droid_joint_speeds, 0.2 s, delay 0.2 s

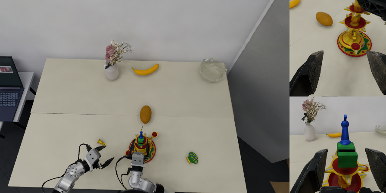R joints -32 -3 51 -25 23 30 -74, 313 -1 175, 100 -9 0, -9 -100 0, 53. L joints 16 88 13 -27 -70 11 -28, 263 150 156, 58 -69 -42, -77 -64 0, 61. Camera 72 -42 1107, 46 3 -89, 3 -100 -2

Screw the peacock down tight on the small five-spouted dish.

[0.03, 0.06, -0.32, -0.09, -0.04, 0.04, 0.37, 0.34, 0.00, 0.00, 0.00, 0.00, 0.00, 0.00, 0.00, 0.24]
